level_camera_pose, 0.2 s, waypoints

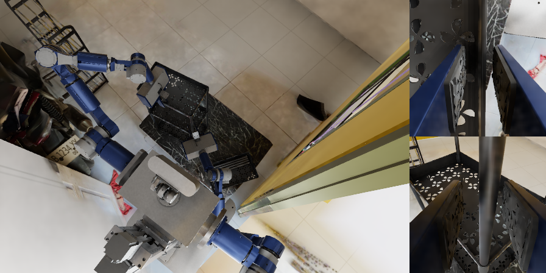R -70 1264 460, -31 40 86, 94 0 34, 27. L -194 1121 529, 15 98 -9, -48 -1 -88, 19. Camera 1664, 0 95 31, 100 0 0
R483816365469540586594500534027 L451780382515598491452499412019

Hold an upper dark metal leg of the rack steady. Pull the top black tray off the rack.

R483816366469540586594500534026 L451781382515598491453499412018
